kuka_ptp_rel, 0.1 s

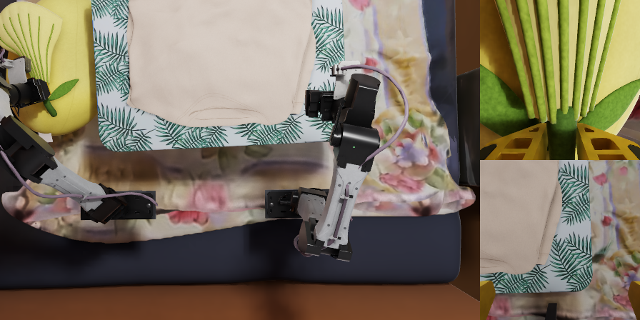R joints -12 77 98 -83 -5 -11, 278 -300 582, 47 0 -88, 2 -100 0, 94. L joints 42 129 85 -48 18 27, 327 485 237, 17 -25 -95, 23 -93 29, 18. Camera 155 -63 1782, -2 -1 -100, -1 -100 1

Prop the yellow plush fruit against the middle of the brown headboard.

L: PTP_REL {A1 -1.49, A2 0.32, A3 4.91, A4 -4.41, A5 -2.45, A6 -4.03}
L: GRIP(0.0)
